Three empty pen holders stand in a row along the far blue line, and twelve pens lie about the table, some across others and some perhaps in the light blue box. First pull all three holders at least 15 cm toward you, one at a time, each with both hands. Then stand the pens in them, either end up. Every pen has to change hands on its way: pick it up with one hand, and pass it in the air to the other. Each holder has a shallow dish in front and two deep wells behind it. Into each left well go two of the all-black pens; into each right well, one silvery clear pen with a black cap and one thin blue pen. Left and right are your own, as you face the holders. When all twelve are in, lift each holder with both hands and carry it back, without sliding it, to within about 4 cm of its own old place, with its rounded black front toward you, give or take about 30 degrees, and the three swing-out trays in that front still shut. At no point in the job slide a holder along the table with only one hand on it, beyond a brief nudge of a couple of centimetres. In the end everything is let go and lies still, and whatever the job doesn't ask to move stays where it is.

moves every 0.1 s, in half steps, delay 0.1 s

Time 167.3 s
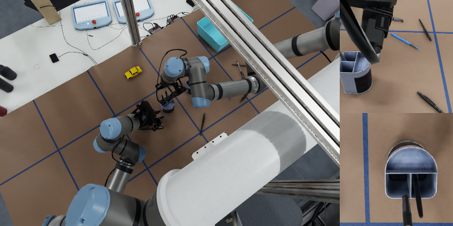C572 R497775378486597518416498446008 L493757332559571539555500416032

R497496500
hold
hold
hold
hold
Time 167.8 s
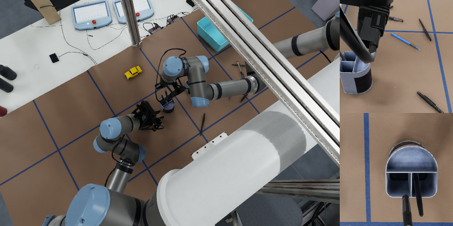C572 R497775379487597518416499445008 L493757332559571539555500416032

hold
R501512498
R503524497
R503534497
R505546497
R507550495
R507550495
R507550495
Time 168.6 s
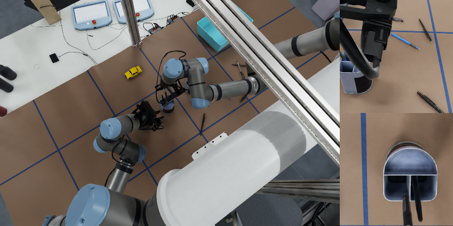C572 R497778378486597518416498445008 L493757332559571539555500416032

R507550495
R507552495
R508552496
R509552495
R509552495
